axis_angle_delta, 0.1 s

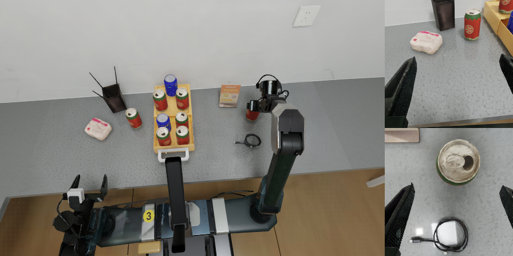R 433 -393 155, 57 -9 -82, -14 -99 1, 89. L 128 323 204, 100 -5 -8, -5 -100 -6, 89. Camera -142 -49 978, 51 -2 -86, -8 -100 -2

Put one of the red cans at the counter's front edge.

right position: 1.0 -0.3 -0.4; rotation: 0.61 0.71 0.35 0.5
